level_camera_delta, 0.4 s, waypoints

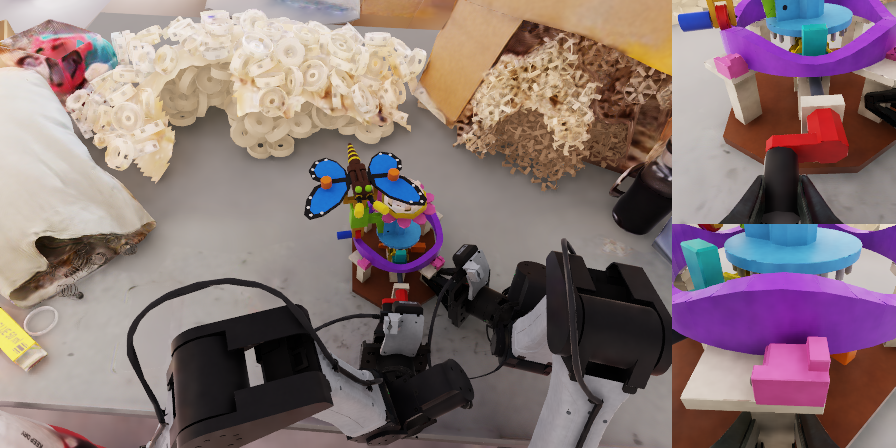R 178 718 449, -72 23 66, 68 0 74, 17. L 88 696 350, -1 29 96, 100 7 -1, 17. Camera 752, 0 78 62, 100 0 0

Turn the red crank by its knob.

R500518492492501501494 L522473501503500493493
